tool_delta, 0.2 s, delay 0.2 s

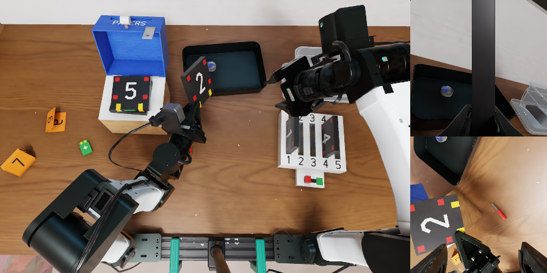R 154 517 278, -45 85 29, 47 49 -73, 55. L -27 610 292, 33 0 95, 85 -43 -29, 14. Camera 786, 0 95 32, 100 0 0

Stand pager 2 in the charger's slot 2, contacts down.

R491499501501499503501 L494527490473495536486
